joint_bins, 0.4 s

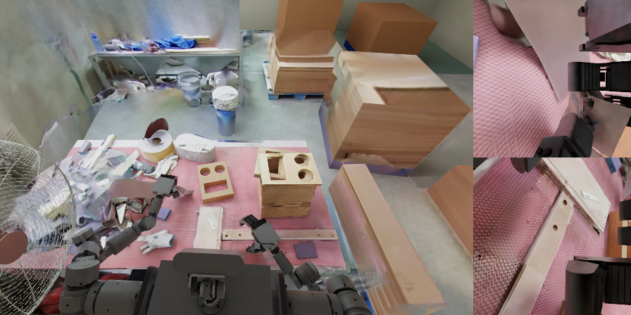R joints -121 83 -129 127 155 -1 18, 332 -115 146, 9 47 -88, -99 -7 -13, 102, tips -60 -38 150, -92 -154 147, -67 -172 144, -6 -90 64. L joints -126 -58 -29 65 -99 33 -128, 629 348 97, 13 -12 -98, 93 35 8, 0, tips -58 99 109, -54 107 107, -23 105 98, -11 105 32. Camera -100 -66 1216, 67 3 -74, 5 -100 1

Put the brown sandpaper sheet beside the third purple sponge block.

128 128 128 128 128 128 128 217 128 128 128 128 128 128 128 128 128 128 128 128 135 130 131 128 136 135 119 0 128 128 128 128 128 128 128 128 128 128 128 128
